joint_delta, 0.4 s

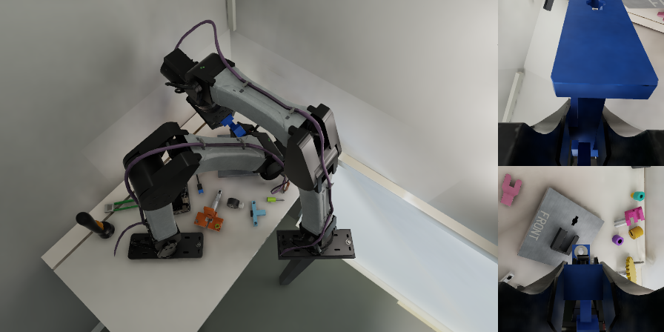R joints 50 107 104 -68 25 7, 301 41 188, 51 -6 -86, 53 -77 36, 34. L joints -62 99 62 -42 -58 78, 289 7 145, 80 31 -52, -53 77 -36, 24. Camera -192 -8 837, 47 -2 -88, -2 -100 1

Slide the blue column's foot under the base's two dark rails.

R499492500503489498486 L500502503496498501486
